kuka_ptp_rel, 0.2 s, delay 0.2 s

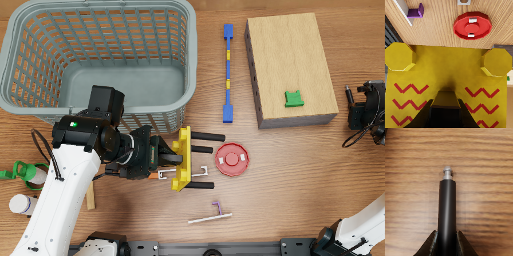R joints -31 111 48 11 -25 -26, 391 -406 15, 68 7 -73, 7 -100 -3, 14. L joints -8 72 61 -71 44 -101, 197 104 211, -3 -70 -71, 100 1 -4, 17. Camera 21 35 895, 34 3 -94, -2 -100 -4

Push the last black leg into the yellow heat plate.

R: PTP_REL {A1 0.94, A2 -11.13, A3 -4.46, A4 -3.83, A5 -0.39, A6 -0.40}
R: GRIP(0.0)
L: GRIP(0.0)
